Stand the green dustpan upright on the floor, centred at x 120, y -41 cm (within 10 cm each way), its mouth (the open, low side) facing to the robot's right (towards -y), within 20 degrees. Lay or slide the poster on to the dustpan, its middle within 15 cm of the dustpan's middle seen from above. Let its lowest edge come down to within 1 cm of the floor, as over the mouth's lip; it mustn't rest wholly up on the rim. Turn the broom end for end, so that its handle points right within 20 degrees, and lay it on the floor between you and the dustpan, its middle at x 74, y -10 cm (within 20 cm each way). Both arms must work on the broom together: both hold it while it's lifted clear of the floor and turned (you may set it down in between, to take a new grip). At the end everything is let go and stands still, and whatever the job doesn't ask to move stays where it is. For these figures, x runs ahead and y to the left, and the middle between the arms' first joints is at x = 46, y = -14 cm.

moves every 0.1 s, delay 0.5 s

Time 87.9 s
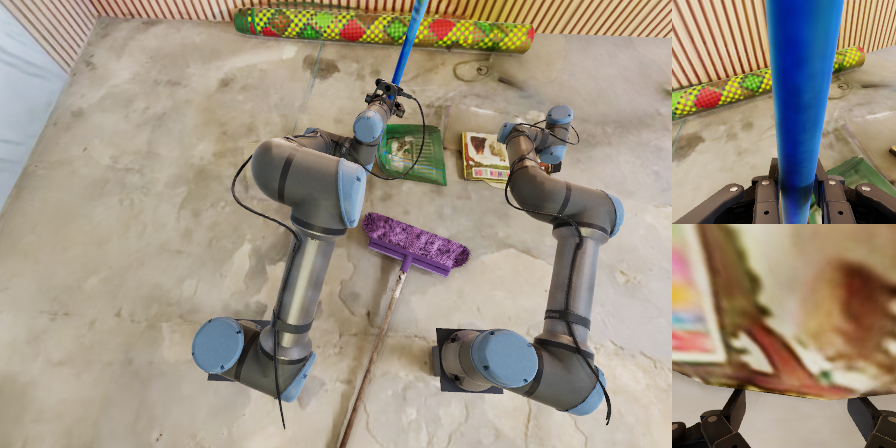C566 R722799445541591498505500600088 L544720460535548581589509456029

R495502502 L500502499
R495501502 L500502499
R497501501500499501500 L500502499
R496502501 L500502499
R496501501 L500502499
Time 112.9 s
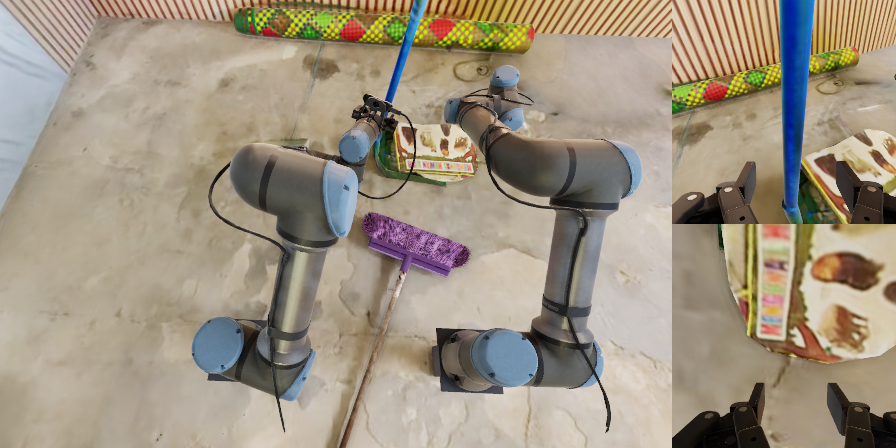C566 R635763447517598501484502599058 L534716442536547581589508456072

R439468417502490495500
R449473411502490495500
R460479408502489495500
R471485407503489495500
R483492409504489495500
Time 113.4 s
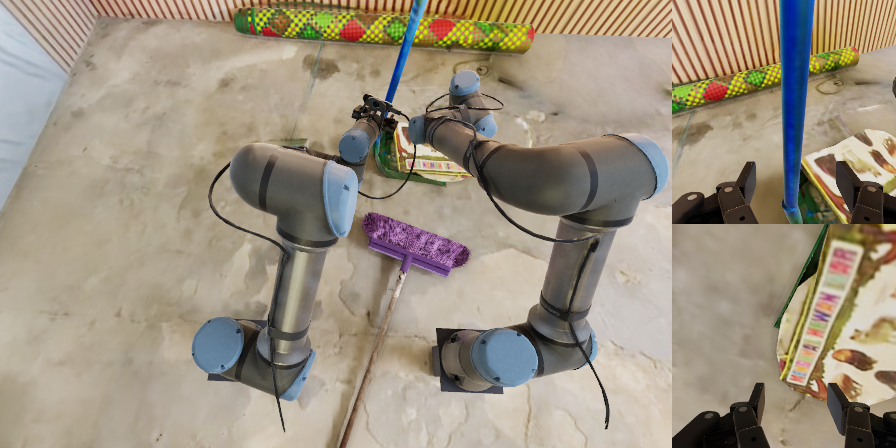C566 R600745423524597504470503595058 L534716442536547581589508456072

R493498414504489496500
R502504420504490496500
R509509427504490497500
R514513436504491497500
R517515445504492498500
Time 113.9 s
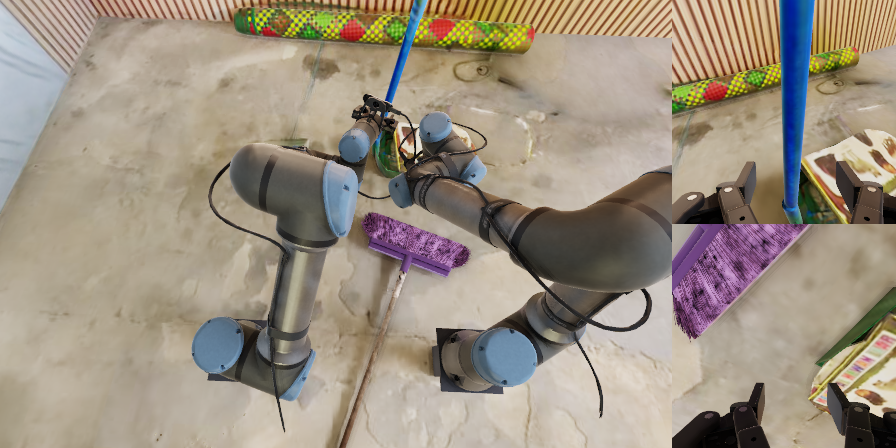C566 R579735384530595512455503589058 L534716442536547581589508456072

R518516455503493498500
R518516464503494498500
R516515473502494498500
R512511481502496499500
R507507489
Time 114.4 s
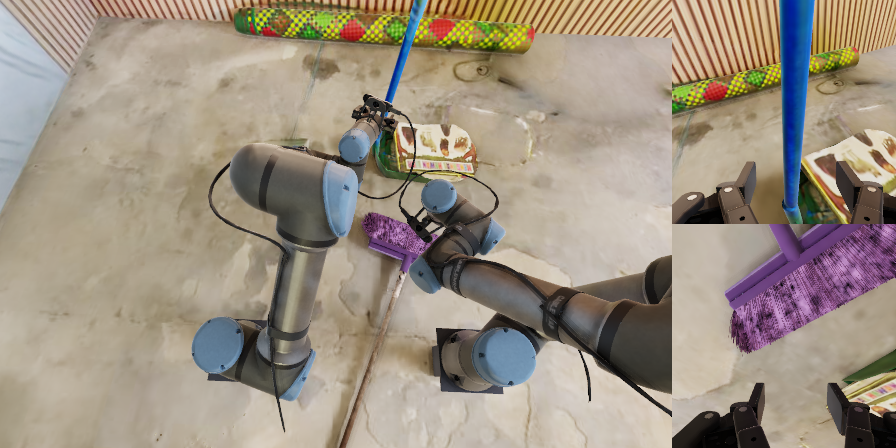C566 R581738350533592522442501581058 L534716442536547581589508456072

R503503495
R501501499
hold
hold
hold
